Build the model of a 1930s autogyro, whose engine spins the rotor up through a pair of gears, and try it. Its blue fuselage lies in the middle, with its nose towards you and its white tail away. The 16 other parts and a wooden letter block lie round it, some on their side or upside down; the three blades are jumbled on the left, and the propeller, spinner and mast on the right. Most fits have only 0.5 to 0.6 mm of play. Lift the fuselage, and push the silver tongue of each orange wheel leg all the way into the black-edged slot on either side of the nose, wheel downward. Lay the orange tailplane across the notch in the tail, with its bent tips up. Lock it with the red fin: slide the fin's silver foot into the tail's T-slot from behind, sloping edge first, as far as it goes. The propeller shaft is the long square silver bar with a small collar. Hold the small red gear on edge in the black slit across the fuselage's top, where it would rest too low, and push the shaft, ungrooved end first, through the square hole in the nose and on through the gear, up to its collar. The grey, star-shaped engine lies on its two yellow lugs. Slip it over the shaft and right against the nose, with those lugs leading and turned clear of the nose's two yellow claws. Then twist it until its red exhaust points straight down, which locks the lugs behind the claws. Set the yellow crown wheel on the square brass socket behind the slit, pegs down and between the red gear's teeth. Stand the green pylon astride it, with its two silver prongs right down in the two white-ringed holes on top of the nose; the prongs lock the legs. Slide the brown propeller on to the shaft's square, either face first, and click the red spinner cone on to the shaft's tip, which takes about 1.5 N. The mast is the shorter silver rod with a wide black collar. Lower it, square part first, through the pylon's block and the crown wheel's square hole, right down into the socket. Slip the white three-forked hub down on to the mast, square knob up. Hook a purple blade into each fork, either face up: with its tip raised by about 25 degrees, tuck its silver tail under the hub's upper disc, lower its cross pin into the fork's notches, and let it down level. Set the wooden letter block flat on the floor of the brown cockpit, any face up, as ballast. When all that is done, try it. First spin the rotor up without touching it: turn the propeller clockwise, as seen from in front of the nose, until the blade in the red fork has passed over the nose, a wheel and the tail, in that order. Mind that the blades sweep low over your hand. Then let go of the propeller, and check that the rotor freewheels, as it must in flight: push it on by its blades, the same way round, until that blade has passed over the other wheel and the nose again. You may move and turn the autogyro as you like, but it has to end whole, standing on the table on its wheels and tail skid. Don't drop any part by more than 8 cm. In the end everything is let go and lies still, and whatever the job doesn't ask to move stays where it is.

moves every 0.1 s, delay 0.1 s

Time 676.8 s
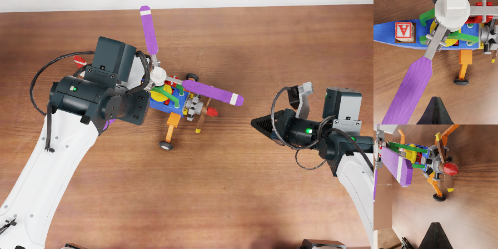C569 R538685322422550538554584501000 L472674329511591541596501472000

hold
hold
hold
hold
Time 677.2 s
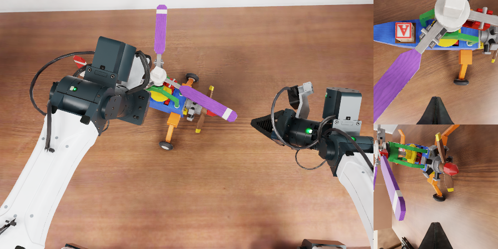C569 R538685322422550538554584501000 L472674329511591541596501472000

hold
hold
hold
hold
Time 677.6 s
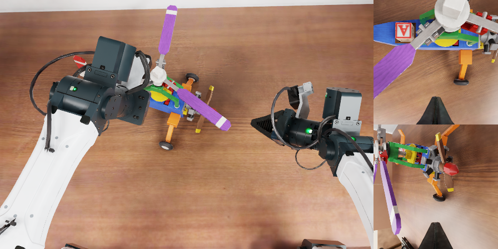C569 R538685322422550538554584501000 L472674329511591541596501472000

hold
hold
L492490508500497500500
L484480516500494500500
L481487525501492500500
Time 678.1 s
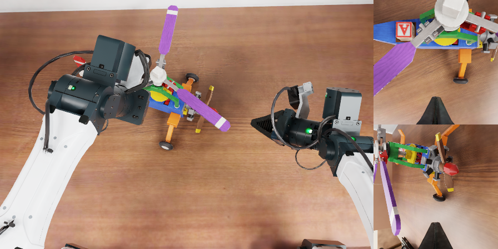C569 R538685322422550538554584501000 L471669330511590542596501473000

L480504526499492500500
L482517521496493501500
L485515518497494501500
L489513515499496500500
